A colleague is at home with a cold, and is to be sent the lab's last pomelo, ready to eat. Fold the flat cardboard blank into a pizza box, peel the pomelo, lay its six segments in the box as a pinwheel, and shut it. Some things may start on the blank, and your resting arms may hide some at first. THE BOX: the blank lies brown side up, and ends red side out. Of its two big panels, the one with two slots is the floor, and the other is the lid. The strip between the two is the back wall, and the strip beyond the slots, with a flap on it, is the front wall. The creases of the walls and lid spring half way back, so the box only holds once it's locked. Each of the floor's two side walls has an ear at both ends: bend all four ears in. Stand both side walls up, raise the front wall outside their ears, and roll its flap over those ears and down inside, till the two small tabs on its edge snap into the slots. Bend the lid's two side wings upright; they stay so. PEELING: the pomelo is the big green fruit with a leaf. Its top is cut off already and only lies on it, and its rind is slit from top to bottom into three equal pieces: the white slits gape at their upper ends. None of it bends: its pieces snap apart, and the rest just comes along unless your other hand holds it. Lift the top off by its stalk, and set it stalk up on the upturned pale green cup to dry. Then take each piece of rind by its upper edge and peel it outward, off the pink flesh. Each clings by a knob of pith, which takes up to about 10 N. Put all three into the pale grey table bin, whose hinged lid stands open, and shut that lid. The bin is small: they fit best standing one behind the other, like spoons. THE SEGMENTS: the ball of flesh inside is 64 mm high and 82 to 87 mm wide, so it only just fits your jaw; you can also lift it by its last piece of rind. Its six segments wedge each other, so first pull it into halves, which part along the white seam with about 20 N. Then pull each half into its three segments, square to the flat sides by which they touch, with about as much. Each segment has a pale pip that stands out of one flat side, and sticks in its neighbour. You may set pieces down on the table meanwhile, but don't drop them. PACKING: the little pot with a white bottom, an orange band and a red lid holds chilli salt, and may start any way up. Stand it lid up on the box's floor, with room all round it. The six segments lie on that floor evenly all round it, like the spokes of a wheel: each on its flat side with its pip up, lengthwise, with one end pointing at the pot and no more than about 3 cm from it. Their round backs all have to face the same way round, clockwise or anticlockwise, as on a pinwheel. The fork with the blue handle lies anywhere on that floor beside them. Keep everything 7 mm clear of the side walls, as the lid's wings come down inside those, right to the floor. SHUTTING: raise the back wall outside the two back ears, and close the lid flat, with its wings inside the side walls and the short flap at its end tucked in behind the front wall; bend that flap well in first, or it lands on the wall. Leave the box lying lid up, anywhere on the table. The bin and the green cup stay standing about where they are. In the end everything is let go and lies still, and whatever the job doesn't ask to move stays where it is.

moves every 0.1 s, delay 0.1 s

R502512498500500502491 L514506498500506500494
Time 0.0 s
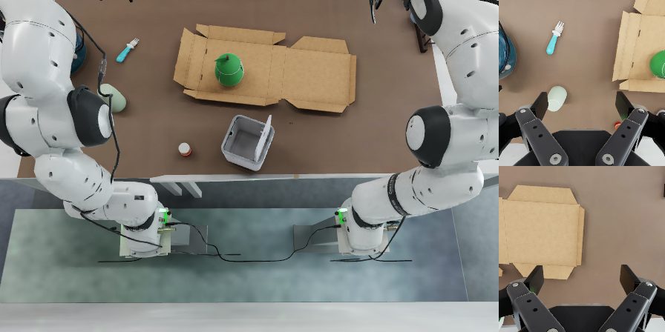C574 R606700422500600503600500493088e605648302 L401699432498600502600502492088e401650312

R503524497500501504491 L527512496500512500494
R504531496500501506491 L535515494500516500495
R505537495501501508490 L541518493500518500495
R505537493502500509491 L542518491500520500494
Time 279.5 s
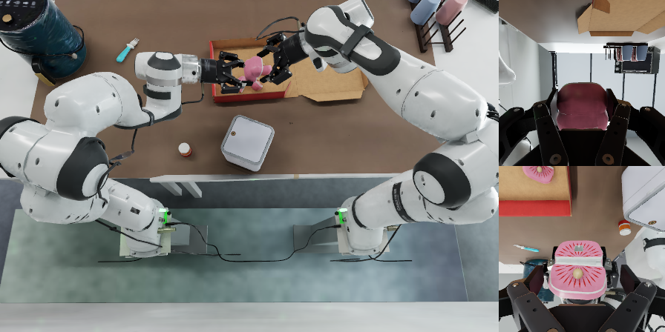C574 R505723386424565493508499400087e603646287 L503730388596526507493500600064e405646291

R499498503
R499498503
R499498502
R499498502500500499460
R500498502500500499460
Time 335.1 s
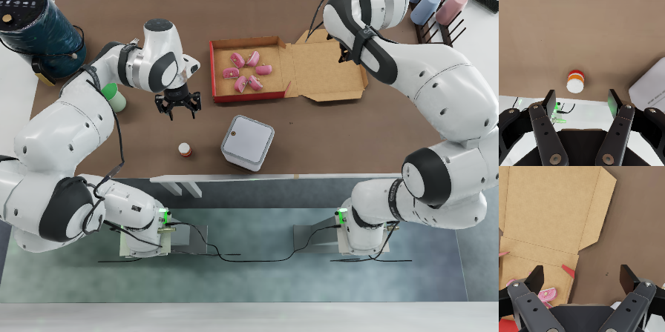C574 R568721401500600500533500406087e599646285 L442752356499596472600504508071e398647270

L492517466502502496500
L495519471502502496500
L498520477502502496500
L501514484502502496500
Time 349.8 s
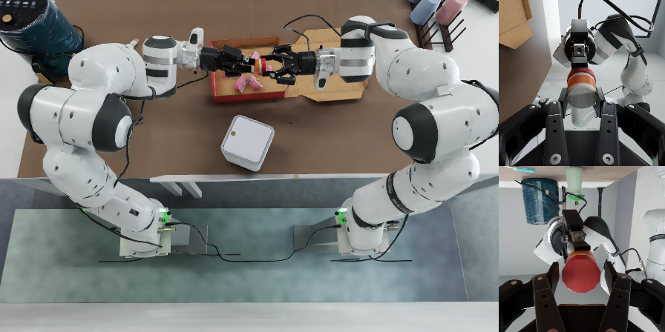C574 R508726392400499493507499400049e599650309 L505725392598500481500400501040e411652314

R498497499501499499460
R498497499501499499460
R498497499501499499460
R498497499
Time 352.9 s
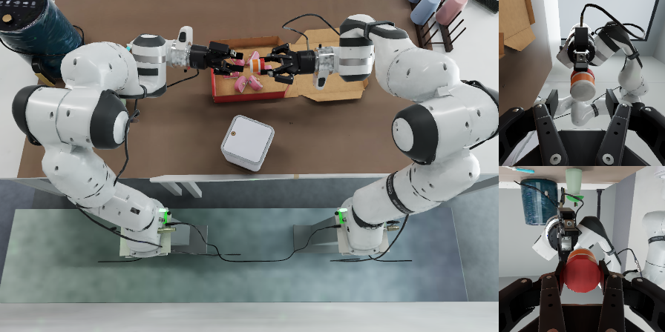C574 R508726392400500492508500400042e599649308 L494726396599500483500400501065e409652315

L455504508504504508500
L464500507504504507500
R498501503503497497490 L463501510504505509500
R497504506505495493490 L462503511505505513500
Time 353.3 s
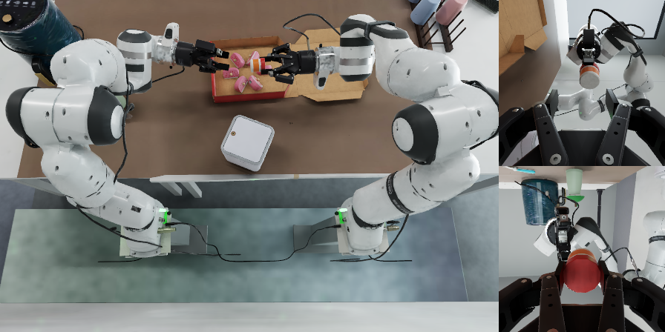C574 R508726392400501492508500400042e599649308 L482728399598507482507400497065e406652315

R495506510508493489490 L457505514505506515500
R493506515510492487490 L453506518505505517500
R491507517510492486490 L452508520506505518500
R489509518510491486490 L452510521506505519500
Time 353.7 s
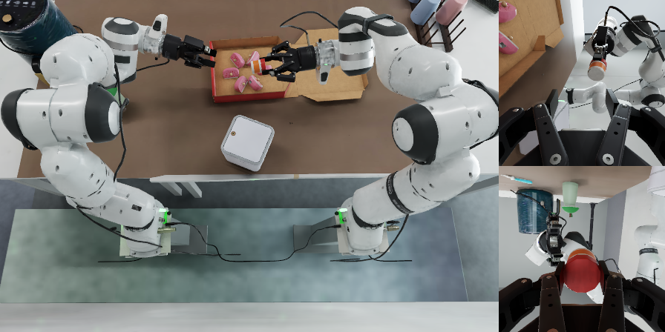C574 R509727393402513485516507402042e599650308 L470730402595522479521403491065e404652315

R488511518510491486490 L453511522506504519500
R487512518510491486490 L453513523505504519500
R486513518510491486490 L453514524505504519500
R485513518510491486490 L452515524505504520500
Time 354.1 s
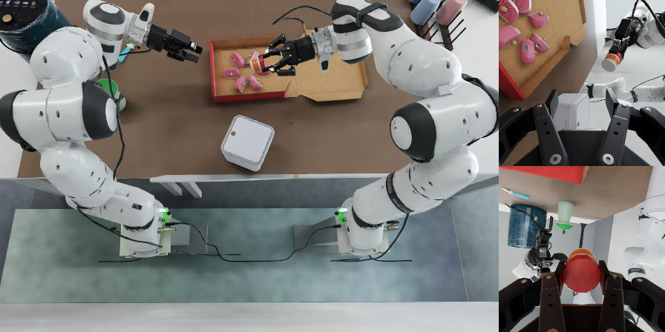C574 R508730396407529479526514404042e598650310 L457733408589539478536408483065e403652316

R485512518510491486490 L452515525505504520500
R485511518510491486490 L452514525505504520500
R485511518510492486490 L451513525505504519496
R485511519510492487490 L450513525505504519500
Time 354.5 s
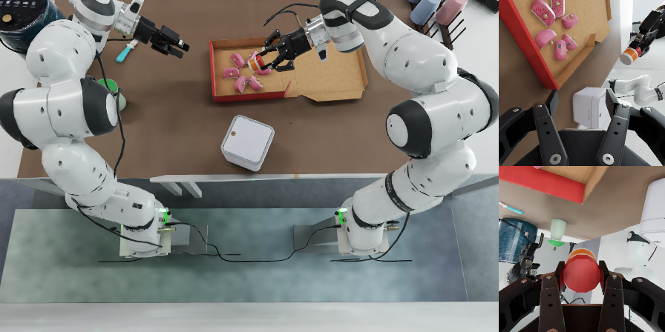C574 R507732399413543475535518408042e597651312 L445736413581554479549416476065e402653318

R485511518510491487490 L450514525505503519500
R485512518510491487490 L449514525505503520500
R485512519510491486490 L449514525505504520500
R484512519510492486490 L449513525505504520500
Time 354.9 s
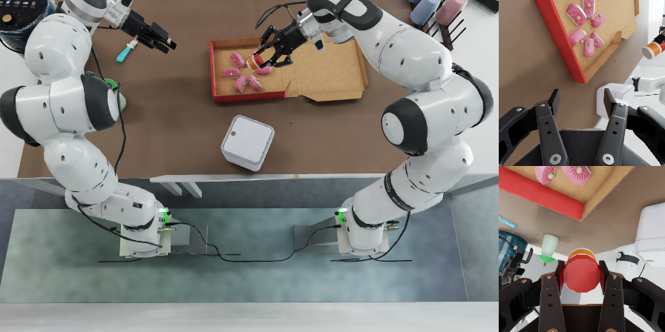C574 R506734402423557473546521414042e595652315 L432740419570568480562427471061e402654320

R484511519510492487490 L449512525506504520500
R484511519510491487490 L448513525506504519500
R484511519510491487490 L448512525506504519500
R484511519510491487490 L447512525506505519500
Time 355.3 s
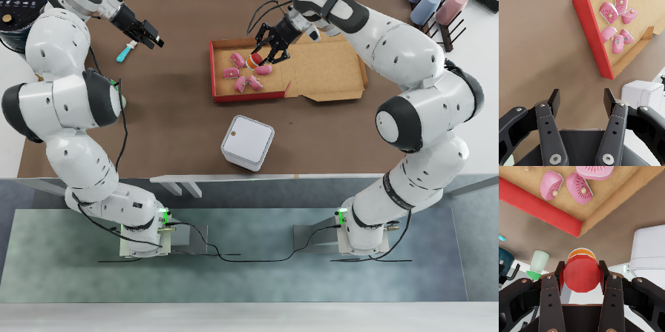C574 R505737406436572472558521421042e592654318 L417744425555582483574443465061e402655323

R483511519510491487490 L447512525507505519500
R483510519510491487490 L447512525507505519500
R483510519511492487490 L447511525507505519500
R483510519511492487490 L447511524506506520500
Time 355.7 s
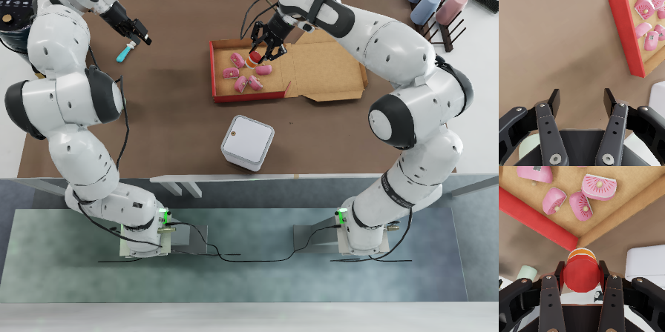C574 R504740409447581474566520428042e589656321 L405747431542590487581457460061e402657326

R483511519511491487490 L447510525506506520500
R484511518510491487490 L447510525506506520495
R484511519510491487490 L447510525506506520495
R484511519510491487490 L447509525506506520500
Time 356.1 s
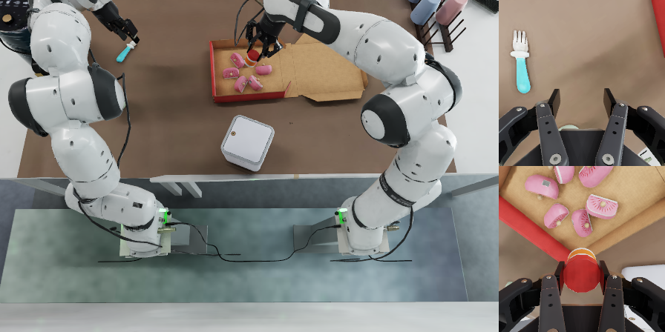C574 R503742413463591480575516436042e585658323 L389751437523597493586476455056e402658329

R484512519511491486490 L450515524506505519500
R484513519511490485490 L453520523506505518500
R485512517510491486490 L461521519505505515500
R485518518510490485490 L471530513503504512500
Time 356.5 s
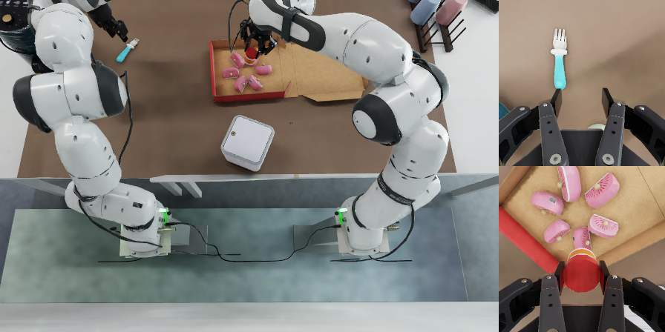C574 R501745417477596487582512444042e581661325 L378755443510600498587490452056e402660331

R486523519511489483490 L479537508502504509500
R486531517510490484490 L485539504501504507500
R486535514508492487490 L489536502500503506500
R486534512507494490490 L492530502500503504500
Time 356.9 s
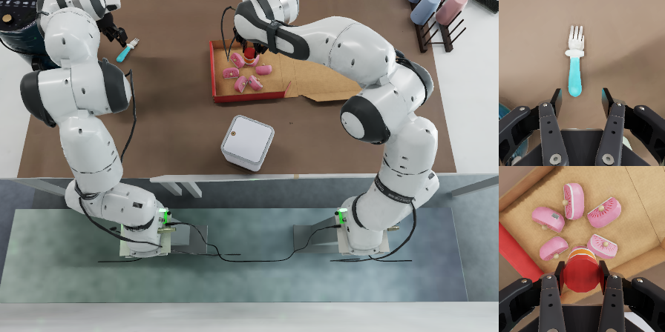C574 R500751420493600495588504453042e576665328 L373767445503600499587497451056e403663335

R488524511505495494490 L495518503501503503500
R490519509504497497490 L497507503501503502500
R490515508503498499490 L498500503501502502500
R491514507503498499490 L498496503
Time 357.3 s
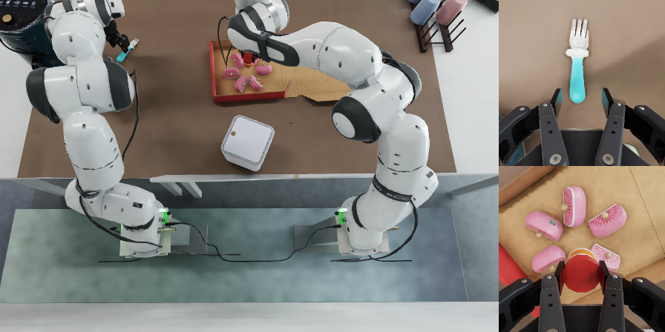C574 R499759422499600497590500456042e572668330 L372774445501600498587498450056e404666338

R491515505503498499490 L498496503
R491515504503498499490 L498496503
R491515503503498499490 L498496503
R491515502503498499490 L498496503
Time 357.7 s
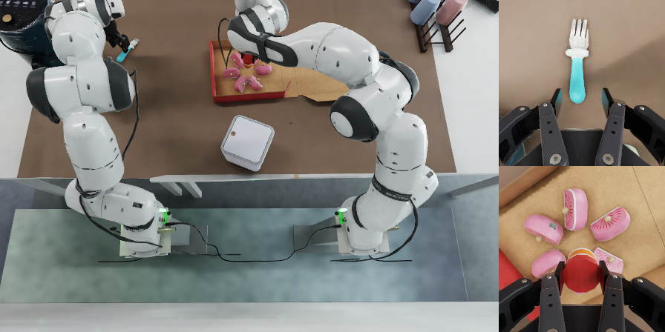C574 R499762423499600497589500455042e571669331 L372774445501600498587498450056e404666338

R492515502503498499490 L498496502
R492512501503498499490 L497496501
R493509501503498499490 L497497500
R493507501503498499490 L497497500
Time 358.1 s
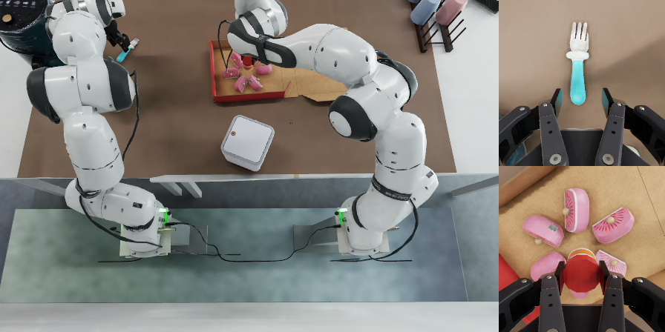C574 R499765423499600498590500455042e571670331 L372774446501600499586499450056e404666338

R493505501503498499490 L497497500
R493505501503498499490 L497497500
R493505500503498499490 L497497500
R493505500502498499490 L497497500
R493505500502498499490 L497497500
R493505500502498499490 L497497499
R493505500502498499490 L498498499
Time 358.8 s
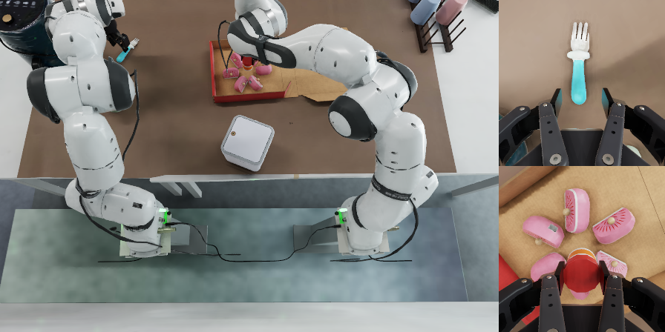C574 R499765423499600498589500455042e571670331 L372773446500600499586499449056e404666338

R493505500502498499490 L499499499
R494505501502498499490
R495504501
R498502502
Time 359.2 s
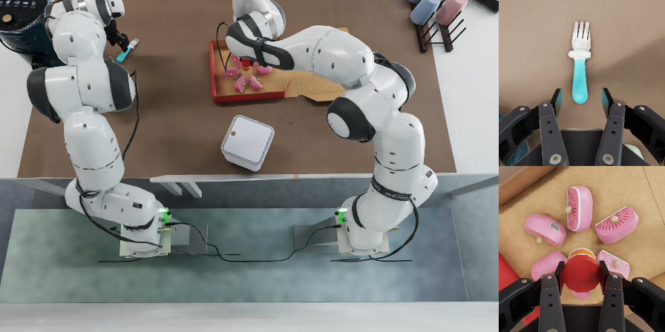C574 R497766422499600499590500457042e570670331 L372773446500600499586500449056e404666338

R500500503
R501499503
R500499503
R499499502
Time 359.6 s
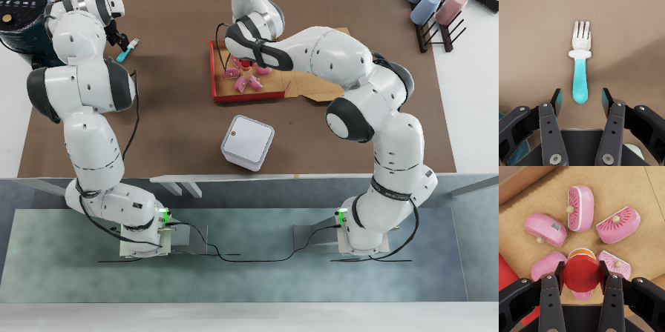C574 R497766423500600499590500457042e569671331 L372773446500600499586500449056e404666338

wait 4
R499505501 L501507499
R500511501 L501514499
R500517502 L501521499
R501522501 L501527500
R502523501 L501531502
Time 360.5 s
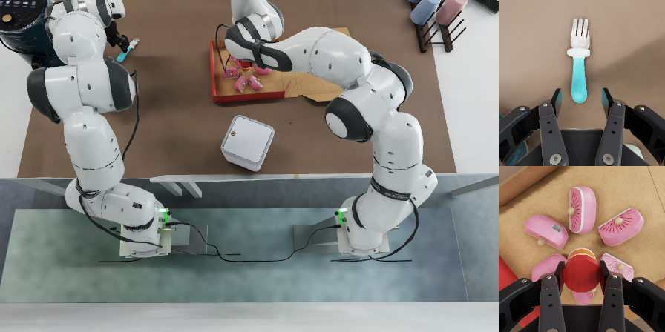C574 R497769423500600500590500457042e569672332 L372775445499600499586500449056e405666338

R503522500 L501532504
R503517499 L501528505
R503513498 L501523505
R503508498 L501516505
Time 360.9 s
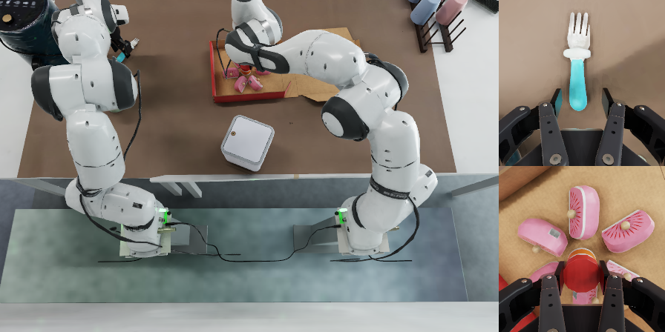C574 R497775424500600500590500457042e568674333 L371782444498600498586501448056e405668340

R503504497 L502512505502500497500
R503502497 L502509505502500497500
R503501497 L502508505502499497500
R503501497500499500514 L502508505502499497460
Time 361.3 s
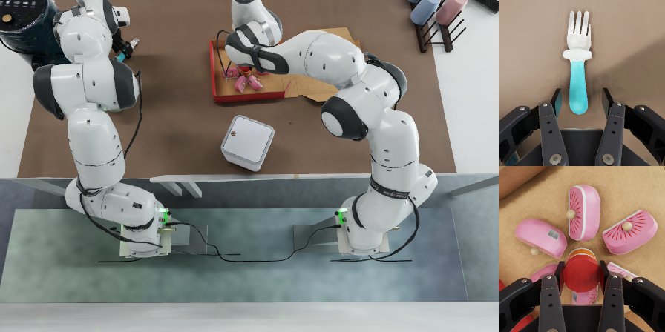C574 R497776424500600500590500457042e567674333 L371783444497600498585501448056e405668341

R503501497500499500514 L502508505502499497460
R503501497500499500514 L502508505502499497460
R503500498500499500510 L502508505502499497464
R503500497 L502509504502499497478
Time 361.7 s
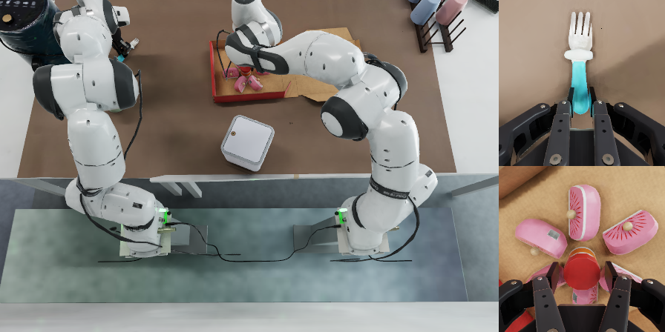C574 R497776424500600500590500457056e567674333 L371782445497600498585501448017e405668341

R503500497 L502511503501499497489
R503500497 L502511502501499497500
R503500497 L502511502
R503500497 L502511502
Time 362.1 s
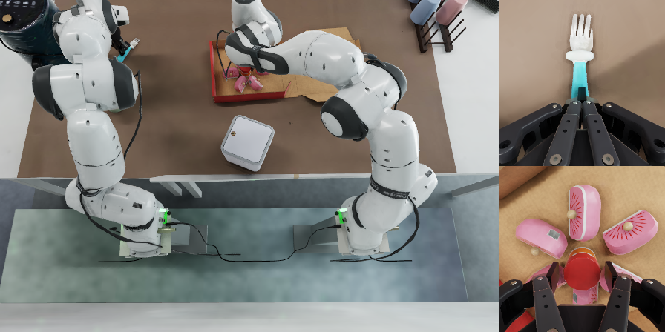C574 R497776424500600500590500457056e567674333 L371782445498600499586501448000e405668341

R503500497 L502511502
R503500497 L502511502
R502499498 L502511502
R502498498 L503511501
R501497498 L503511501
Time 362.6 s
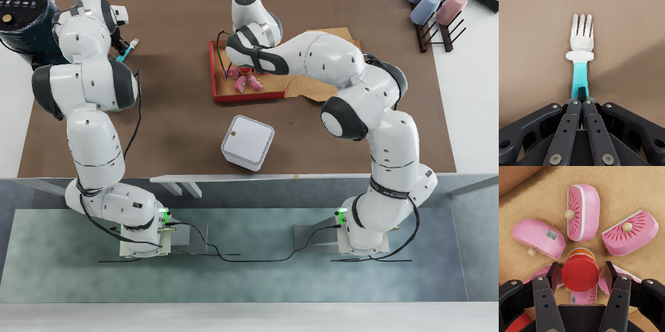C574 R497777424500600500590500457056e567674333 L371782445499600499586501449000e405668341

R501497498 L503511501
R501482498 L503511501
R501467498 L503511501
R502453498 L503511501
R502460497 L503511501
R502450497 L503488501
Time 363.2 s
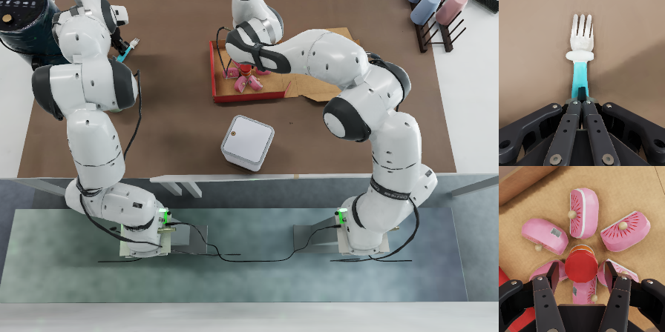C574 R497768424499600501590501457056e569671331 L371782445499600499586501449000e405668340

R501442498 L503465501
R515441501499496502500 L507443500
R530443503501493505500 L512425498
R542458504501490507500 L522434492499497500500
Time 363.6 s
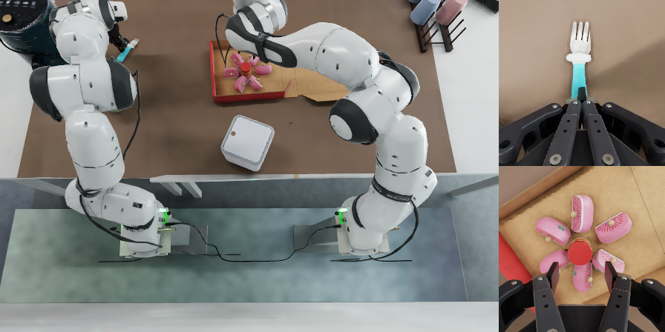C574 R499754425499600503591502459056e572667328 L373775446501600500585500448000e405666338

R549473500501490509500 L532451487499495501500
R550484498500490511500 L541470485499493502500
R534492494500493509500 L531487486498495503500
R532493493500493509494 L531495484498494503500
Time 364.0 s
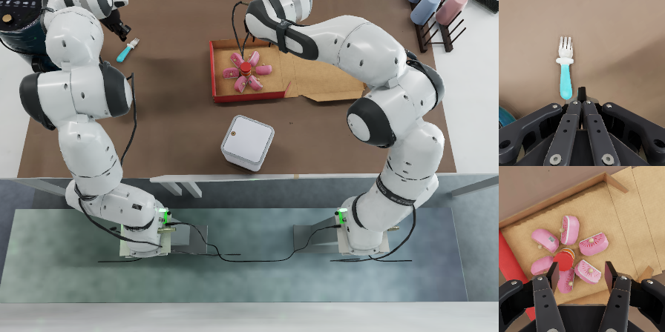C574 R513745429493600506595509469056e580660323 L382760445502600501587499450000e405661332

R530491494500492510494 L532497483498494502500
R535489496501490511494 L537496482499493502500
R528490496501493510500 L529494484499494502500
R531488497501493510500 L531492484500494502500
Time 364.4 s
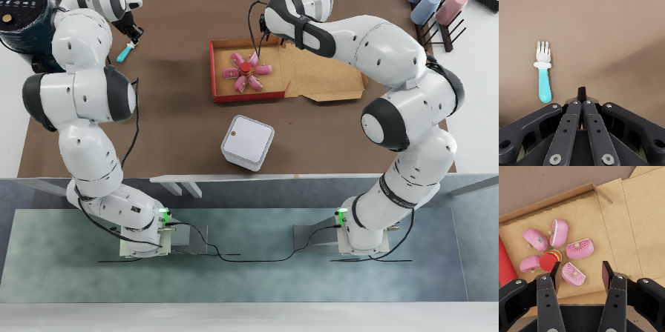C574 R524743429486599507596515478050e586656319 L394761442502600499589498453000e408659329

R532487497501492511500 L533492485501494502500
R536486498502490511500 L539492484501493502500
R528489498502493509500 L530493486501494502500
R529488498502493510500 L532493486501494502500
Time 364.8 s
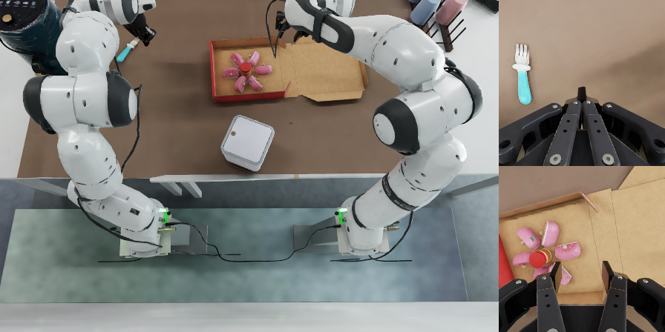C574 R537741431478597508597523489050e592653315 L406760439502600499591498458000e410657325

R529487498502492511500 L533494485501494502500
R534486500502490512500 L538494484501493502500
R527488500502493510500 L529494487501495502500
R528487499502492510494 L531493487501495502500
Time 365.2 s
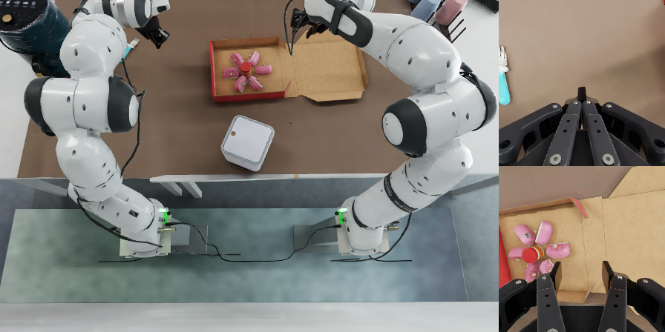C574 R546739432471595508595530497050e596651313 L416760437501600499592498461000e412656323

R528486498502491510494 L532493487501494502500
R532484498502490511495 L537493486501493502500
R525485497500492509500 L528494488501494502500
R527484498501492510500 L530494487501494502500
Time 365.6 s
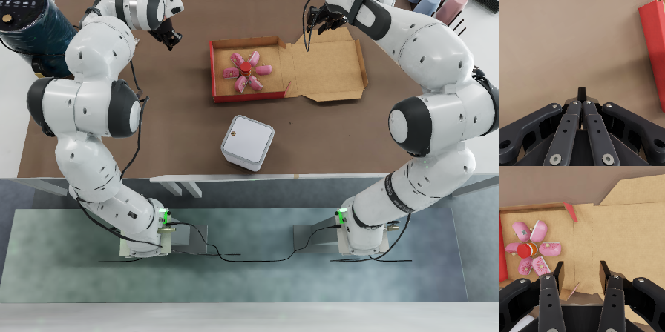C574 R557737434464593509593536506045e599651312 L428760434502600499593498464000e414655321

R527483499501491511500 L531494487501494502500
R531482501502489512500 L537494486501493502500
R523484501501492510500 L528494488501494502500
R525482503502491511500 L529494488501494502500
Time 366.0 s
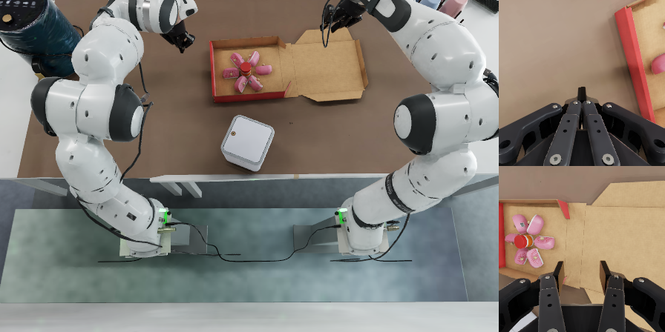C574 R568735434457590507590541515045e602650311 L439759431502600498595498468000e416655320

R525480505502490511500 L531494488501494502500
R530479507502489512500 L536493488501493502500
R522482508502492510500 L528493490502494502500
R524484512502491511494 L529492491502494503500
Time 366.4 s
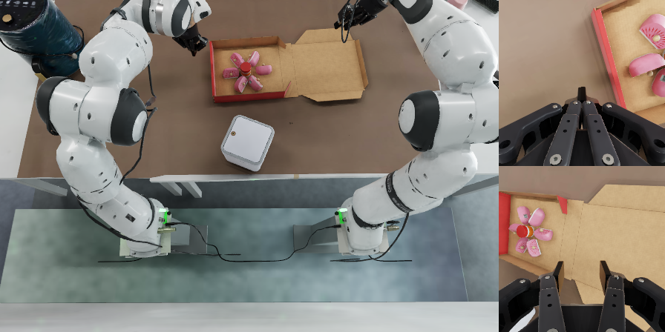C574 R579731433451587506585547524045e604650312 L450760428502600498596497472000e418655319

R525486514502490511494 L531492492502494503500
R531486515502488512494 L537492491501493502500
R524489516502491510500 L529492494501494502500
R526488517502491510500 L530493495501494503500
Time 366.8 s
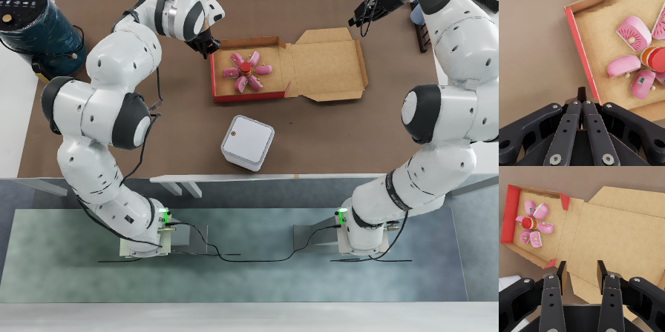C574 R591727434443582503578553533039e607652316 L463759424502600499597497476000e420655318

R527487517503490511500 L532494495501494503500
R532484516503488512500 L538495494501493503500
R525486516502490511500 L529496497501494503500
R528486517503490511500 L531497497500494504500
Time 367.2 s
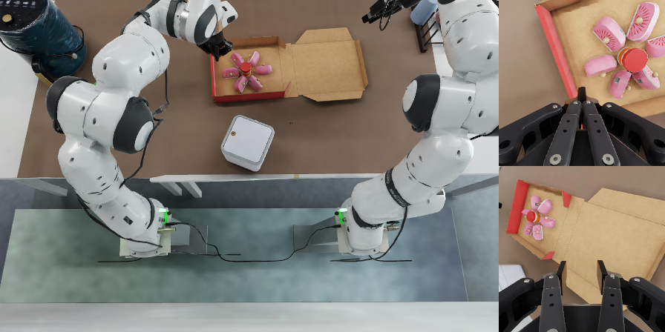C574 R601725435438578500571557541039e610655322 L474758420503600499598497480000e423656317

R529486517503489511500 L533498498500493504500
R534485517504488512500 L539498497500493504500
R526487516503490510500 L530498499500494504500
R515491514502493508500 L532498498500494504500
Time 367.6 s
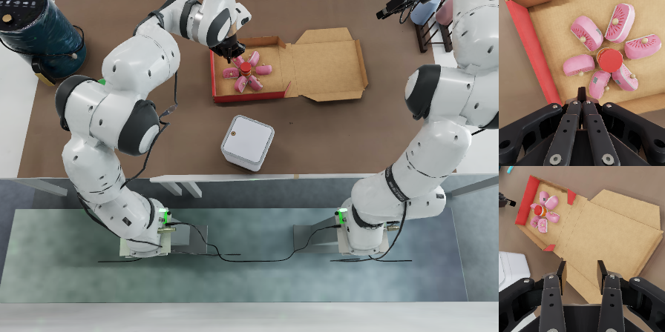C574 R610723437433574497564560548039e614659328 L483757418503600499599497484000e425657318

R503493512501495505500 L534498497500494504500
R495493510501496504500 L539497496500493504500
R492492508501497504500 L531497498500494504500
R492492506501498505500 L533498498500494504500
